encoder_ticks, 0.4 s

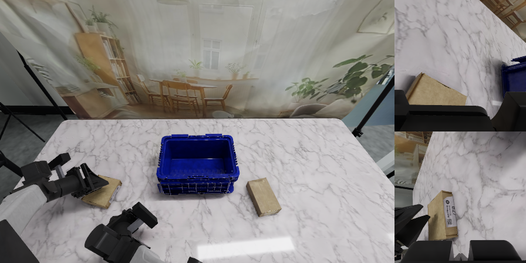R joints 66 128 83 7 35 93, 292 291 44, 78 37 -50, -27 -52 -81, 0. L joints 35 112 76 -25 44 2, 405 359 70, 69 -37 -62, 10 -80 59, 44. Camera 102 -10 715, 68 1 -74, 2 -100 0
2799,3503,2991,2132,2442,3104,0,2443,3318,2914,1765,2553,2071,44

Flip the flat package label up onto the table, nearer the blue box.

2801,3504,2992,2131,2441,3104,0,2455,3348,2868,1827,2555,2085,43
